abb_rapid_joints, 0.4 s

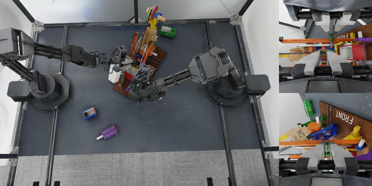R joints 10 36 -8 -48 93 -131, 65 -25 119, 79 -21 -57, -49 32 -81, 9. L joints 14 2 44 8 -20 61, 105 21 141, 17 -87 -46, -49 32 -81, 9. Camera -319 -13 968, 30 1 -95, -2 -100 -1
T_ROB_R: MoveAbsJ [10.1,35.6,-8.4,-48.2,93.3,-130.9], vmax, fine, tool0;
T_ROB_R: g_MoveTo 9.0;
T_ROB_L: MoveAbsJ [13.7,2.5,44.4,7.7,-19.6,61.0], vmax, fine, tool0;
T_ROB_L: g_MoveTo 9.3;

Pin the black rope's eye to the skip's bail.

T_ROB_R: MoveAbsJ [9.7,36.1,-9.2,-48.4,93.3,-131.3], vmax, fine, tool0;
T_ROB_R: g_MoveTo 0.0;
T_ROB_L: g_MoveTo 0.0;
